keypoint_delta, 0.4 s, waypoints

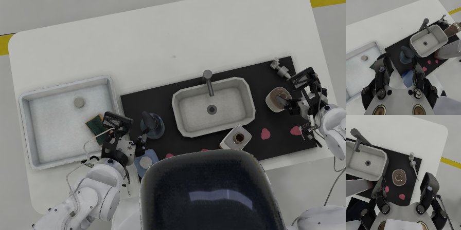R 336 1184 255, -36 68 64, 86 -1 50, 98. L -100 1139 138, 31 60 73, 94 -11 -32, 51. Camera 1348, 0 99 15, 100 0 0

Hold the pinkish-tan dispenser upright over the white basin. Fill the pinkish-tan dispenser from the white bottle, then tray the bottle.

R507520457489474523502476518 L540494483526487487525489508
